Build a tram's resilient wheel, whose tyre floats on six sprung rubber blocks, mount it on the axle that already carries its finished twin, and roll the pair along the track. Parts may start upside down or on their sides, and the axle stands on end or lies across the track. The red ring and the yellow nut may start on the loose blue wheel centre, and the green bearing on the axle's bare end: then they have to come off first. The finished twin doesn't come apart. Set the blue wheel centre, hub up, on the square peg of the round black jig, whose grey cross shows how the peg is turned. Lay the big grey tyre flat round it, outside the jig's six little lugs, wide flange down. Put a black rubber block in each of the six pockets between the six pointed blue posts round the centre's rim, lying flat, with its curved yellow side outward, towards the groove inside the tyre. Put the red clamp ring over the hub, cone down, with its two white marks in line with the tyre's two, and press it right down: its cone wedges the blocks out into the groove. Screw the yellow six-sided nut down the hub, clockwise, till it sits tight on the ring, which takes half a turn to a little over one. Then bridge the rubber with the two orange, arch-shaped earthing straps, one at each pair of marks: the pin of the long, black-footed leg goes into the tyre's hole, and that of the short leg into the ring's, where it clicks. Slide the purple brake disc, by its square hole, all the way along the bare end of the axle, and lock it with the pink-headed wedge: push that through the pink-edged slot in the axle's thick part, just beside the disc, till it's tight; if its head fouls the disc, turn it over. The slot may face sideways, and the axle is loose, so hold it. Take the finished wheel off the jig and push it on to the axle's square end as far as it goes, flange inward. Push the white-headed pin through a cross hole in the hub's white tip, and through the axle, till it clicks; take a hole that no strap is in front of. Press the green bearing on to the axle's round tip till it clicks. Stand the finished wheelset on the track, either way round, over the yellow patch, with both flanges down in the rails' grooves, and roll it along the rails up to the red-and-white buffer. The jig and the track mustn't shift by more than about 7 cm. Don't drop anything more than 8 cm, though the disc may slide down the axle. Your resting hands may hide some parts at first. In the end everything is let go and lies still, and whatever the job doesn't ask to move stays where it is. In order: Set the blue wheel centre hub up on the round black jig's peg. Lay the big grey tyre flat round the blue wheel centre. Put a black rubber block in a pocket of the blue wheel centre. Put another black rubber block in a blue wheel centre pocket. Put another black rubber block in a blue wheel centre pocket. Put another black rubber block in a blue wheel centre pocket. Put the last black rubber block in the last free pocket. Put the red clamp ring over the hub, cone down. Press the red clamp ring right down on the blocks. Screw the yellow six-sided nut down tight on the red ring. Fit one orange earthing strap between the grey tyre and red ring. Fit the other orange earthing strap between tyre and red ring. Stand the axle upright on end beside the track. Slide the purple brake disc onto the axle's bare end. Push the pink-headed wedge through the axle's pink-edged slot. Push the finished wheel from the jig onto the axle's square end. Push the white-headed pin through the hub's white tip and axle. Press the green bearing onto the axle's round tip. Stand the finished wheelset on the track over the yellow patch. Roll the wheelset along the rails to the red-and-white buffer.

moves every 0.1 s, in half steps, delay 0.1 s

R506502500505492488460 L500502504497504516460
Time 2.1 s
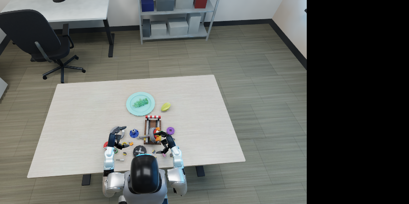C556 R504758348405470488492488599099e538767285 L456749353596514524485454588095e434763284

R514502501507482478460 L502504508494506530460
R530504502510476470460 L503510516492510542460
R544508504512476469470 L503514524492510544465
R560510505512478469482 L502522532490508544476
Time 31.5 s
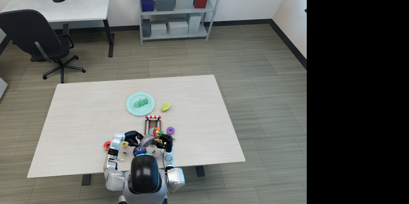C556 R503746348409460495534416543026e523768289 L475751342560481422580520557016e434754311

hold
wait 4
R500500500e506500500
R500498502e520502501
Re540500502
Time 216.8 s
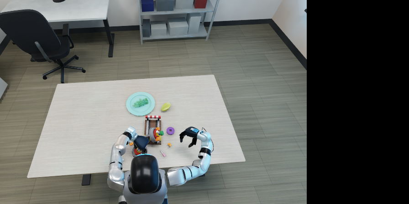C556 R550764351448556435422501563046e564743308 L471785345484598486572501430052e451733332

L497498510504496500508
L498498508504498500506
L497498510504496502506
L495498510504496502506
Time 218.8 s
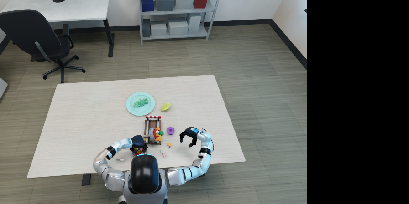C556 R550764351448556435422501563046e564743308 L472784342499598479599504512057e423743314

L501484514502454496500
L499484514502454498500
L497486516504454500500
L495486514504454500500
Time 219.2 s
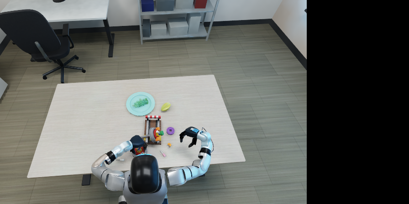C556 R550764351448556435422501563046e564743308 L473784342505598479592503538057e421746309

L497488512504456500500
L497488512504456500500
L495488512504456500500
L493490512504454500500
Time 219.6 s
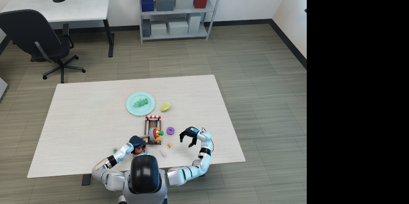C556 R550764351448556435422501563046e564743308 L474783342510598481580503560057e422749305

L493490512504454500500
L493490510504454500500
L494496506502456502500
L494500504500456502500
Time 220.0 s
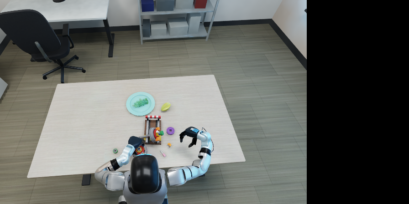C556 R550764351448556435422501563046e564743308 L474782343515598486561502579057e426754303

L492502504500456502500
L492504502502456502500
L492506502502456502500
L492508502502456502500
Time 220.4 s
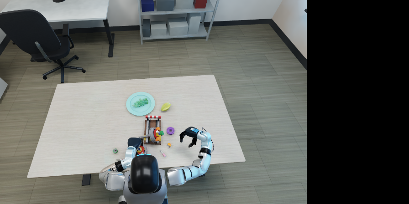C556 R550764351448556435422501563046e564743308 L475783344518598490538502592057e431757302

L490508501500470502500
L492504502502486502500
L496500502
hold
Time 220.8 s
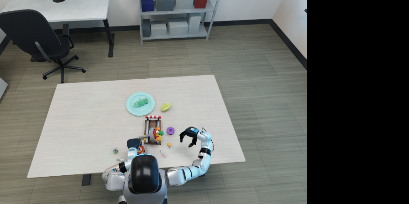C556 R550764351448556435422501563046e564743308 L474784344519598493523502597057e435759302

hold
hold
L498500500
hold
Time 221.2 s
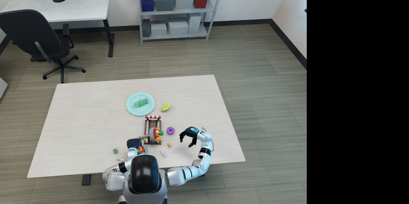C556 R550764351448556435422501563046e564743308 L474784344519598494523502597057e435759302

L498500500500500500463
L498500500500500500463
L498500500500500500473
L498500500500500500487
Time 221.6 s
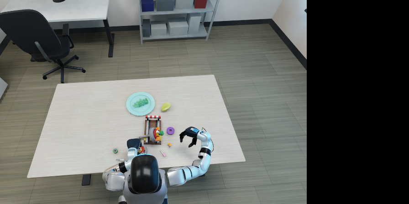C556 R550764351448556435422501563046e564743308 L474784344519598494523502597036e435759302

L498500500500500500490
L498500500500500500490
L498500500500500500490
L498502498498514502490
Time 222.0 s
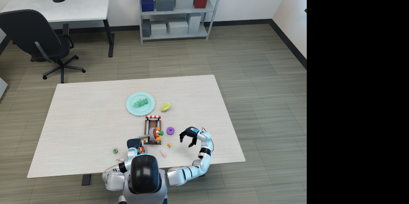C556 R550764351448556435422501563046e564743308 L474784344519598494524502597035e434759302

L498506496496530502490
L498508492494540500490
L499512490492540500490
L499512490492540500490
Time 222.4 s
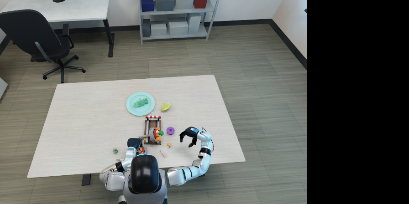C556 R550764351448556435422501563046e564743308 L474784344516598491541502591035e430757301

L499512490492540500490
L497512490492542502490
L497512490492542502490
L497512490492542502490
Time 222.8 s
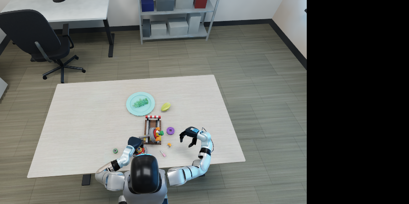C556 R550764351448556435422501563046e564743308 L473784343514598487562502578035e425754302

L497512490492540500490
L495512490492540500490
L495512490490542501490
L495512488490542501490
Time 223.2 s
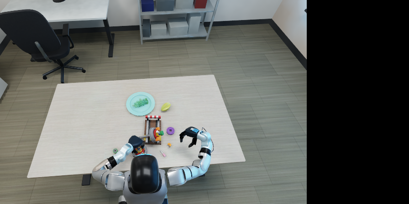C556 R550764351448556435422501563046e564743308 L473784343510598484580502560035e422749305

L495514488492542502490
L495512488492542502490
L495512488492542502490
L493514488490540501490
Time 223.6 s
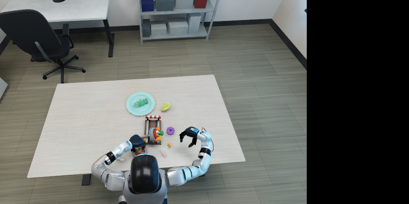C556 R550764351448556435422501563046e564743308 L472784344505598482593502536035e421745309

L493514488490540501490
L493514486490540503490
L493514486492540504490
L491514486492542504490
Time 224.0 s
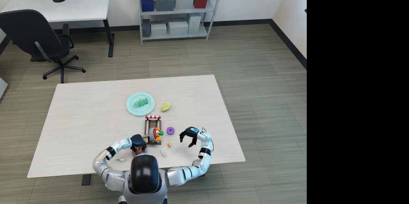C556 R550764351448556435422501563046e564743308 L472784344500598481599502512035e424742315

L491514486492544504490
L491514486492544504490
L491514486492542504490
L489514485492542504490
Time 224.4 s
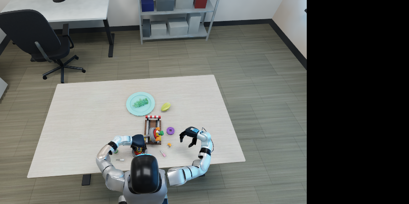C556 R550764351448556435422501563046e564743308 L471784345495598482599503486035e428740321

L489514485492542506490
L489514485492542506490
L487514485492542506490
L485514485492542506490
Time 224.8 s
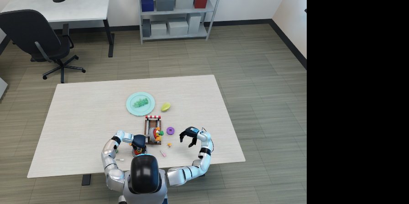C556 R550764351448556435422501563046e564743308 L471785345491598484592502461035e436737327

L485514485494542506490
L487514485494542508490
L487514485494542508490
L485514487494528508490
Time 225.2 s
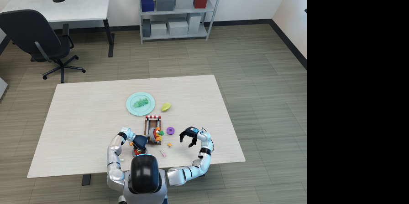C556 R550764351448556435422501563046e564743308 L471785345487598487578502438035e445733331

L484514491496512508490
L486512493496502506490
L486512493498498508490
L488512493498498508490
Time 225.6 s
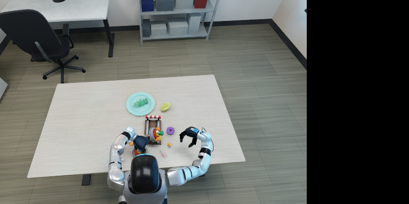C556 R550764351448556435422501563046e564743308 L471785345487598487571500430035e449732332

L488512493498498508490
L486512495497498510490
L486512493498498508490
L488512493498498508490
L488510493498498508490
L486510495498498508490
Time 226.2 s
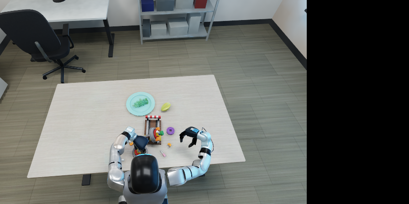C556 R550764351448556435422501563046e564743308 L471785345487598487572500430035e449732332

L486512495498498508490
L486510495498498508490
L494504498498498504490
L502498498500500500490
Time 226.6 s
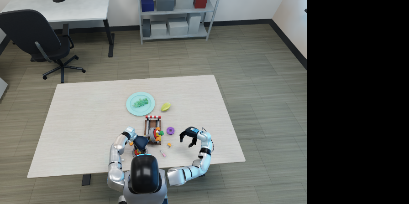C556 R550764351448556435422501563046e564743308 L471785345487598487572500430035e449732332

L500500498500500500531
L500500498500498502531
L500500500500496500523
L500498506502496500516
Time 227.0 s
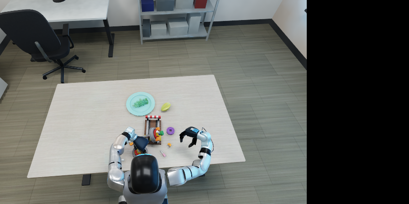C556 R550764351448556435422501563046e564743308 L471785343486598486571500429047e449733332

L498498508502496500511
L495500510504496502509
L495500510504496502508
L497498510504498502507
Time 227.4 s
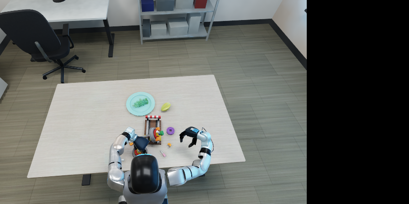C556 R550764351448556435422501563046e564743308 L471785343487598485571499429053e448733331

L495500510504496502507
L495500510504496502507
L497492510504482502506
L497484510504466502506
L502480506502456500506
L510478503498456496506
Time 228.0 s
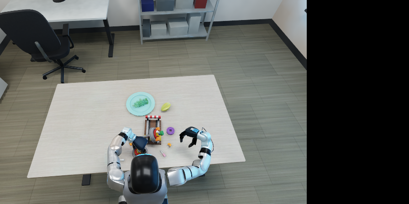C556 R550764351448556435422501563046e564743308 L470785343485598485579503438055e444734330

L516478507500456494505
L519480511502456492505e451506477
L521478513502454492505e453502476
L520482509500454494505
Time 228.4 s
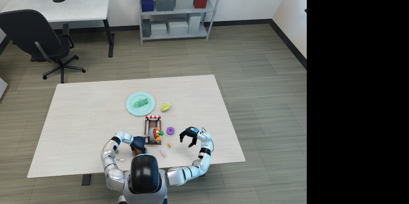C556 R550764351448556435422501563046e564743308 L469784342488598482592504460056e433737325

L516486505498454494505
L516482509502454494500
L515480513502454494500
L513480513502454494500
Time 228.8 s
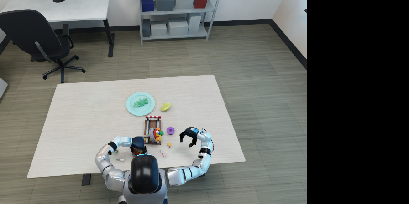C556 R550764351448556435422501563046e564743308 L470785341493598479599504486056e426739319

L511484515502454494500
L509486514502454496500
L507492514502454496500
L505498514502454496500
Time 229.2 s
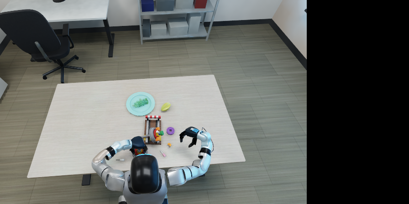C556 R550764351448556435422501563046e564743308 L472785340499598478599503511056e422741314

L503498514502468498500
L501494514504482498500
L499492512504492500500
L499492510
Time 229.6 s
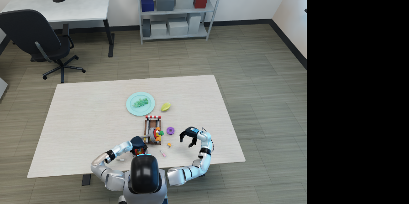C556 R550764351448556435422501563046e564743308 L473785341503598479596503527056e421743311

L499492510
L500492508
L500492508
L500492508
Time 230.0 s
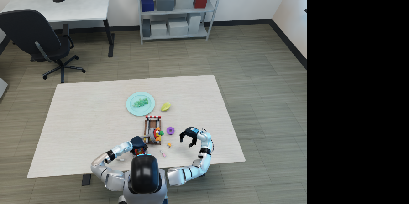C556 R550764351448556435422501563046e564743308 L473785341503598480596503528056e421743311

L500492508
L500492508
L500494508
L500494506
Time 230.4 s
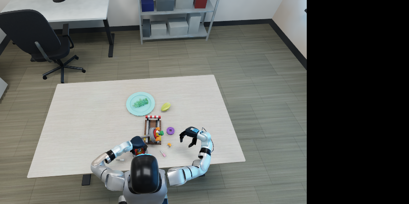C556 R550764351448556435422501563046e564743308 L473785341503598480596503528056e421743311

L500494506
L500494506
L500494506
L500496506
L500496506
L500496504
L500498504
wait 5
L500498502500500498463
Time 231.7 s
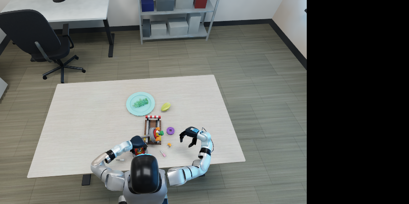C556 R550764351448556435422501563046e564743308 L472785342503598480596503529056e421743311

L500498502500500498463
L500498500500500498474
L500498500500500500487
L500498500500500500490
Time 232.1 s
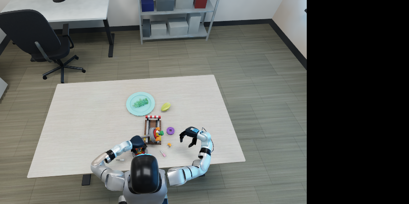C556 R550764351448556435422501563046e564743308 L473784342504598480596502529035e421743311

L500498500500500500490
L500500500500500500490
L498502498498516500490
L496506496498530502490
L494508496498540502490
L492512492496540504490
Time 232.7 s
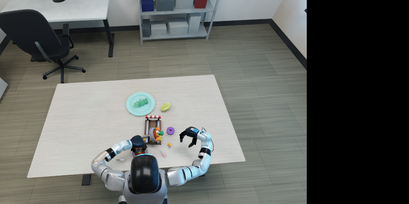C556 R550764351448556435422501563046e564743308 L472784342501598480598502518035e422742313

L495512490496542502490
L495512490496544502490
L493512488496546504490
L491512488496544504490
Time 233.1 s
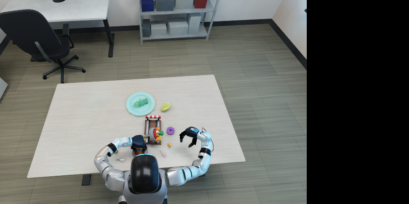C556 R550764351448556435422501563046e564743308 L472784343497598480600502493035e426740319

L491512488496544504490
L489512487496544504490
L489512487496544506490
L487512487496544506490
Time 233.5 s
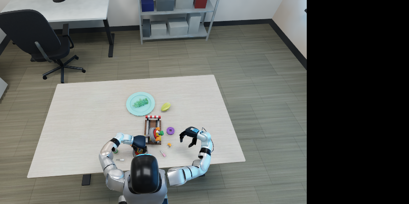C556 R550764351448556435422501563046e564743308 L472785343492598482594502467035e433737325

L485512489494528506490
L485512489494514508490
L484512491496504508490
L484512491498502508490
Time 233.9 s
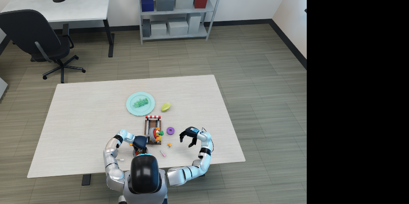C556 R550764351448556435422501563046e564743308 L472785343490598483589501453035e438736328

L486510491498502508490
L486510491498502508490
L486510491496502508490
L486510491496502506490
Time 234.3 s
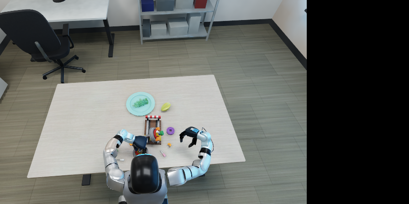C556 R550764351448556435422501563046e564743308 L472785343490598484588501453035e438736328

L486512491496502506490
L486510491496502508490
L486510491496502508490
L486510491498502508490
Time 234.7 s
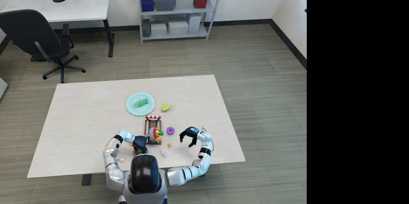C556 R550764351448556435422501563046e564743308 L472785343491598483588500453035e438736328

L486510491498502508490
L486510491498502508490
L486510493496500508490
L486510493496500508490
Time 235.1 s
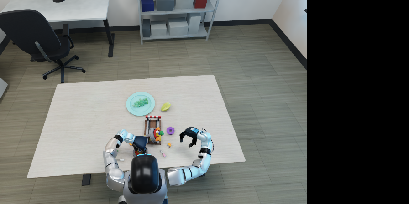C556 R550764351448556435422501563046e564743308 L472785343490598484588501453035e438736328

L494504496498500504490
L502498498500500500490
L502500498500500500529
L500500498500500500529
L500500498500500500520
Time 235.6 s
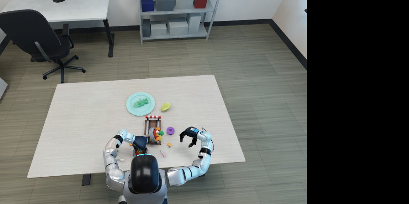C556 R550764351448556435422501563046e564743308 L472785343490598484588502453040e438736328

L498502498500498500514
L500502500498498500510
L500502500498498500508
L500502500498500500507
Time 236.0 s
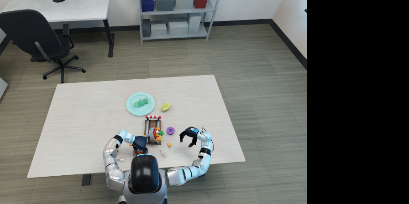C556 R550764351448556435422501563046e564743308 L472785343490598484588501453052e437736328

L498500500500500500506
L498502500500500502505
L498480500500500502505
L500462500500500502505
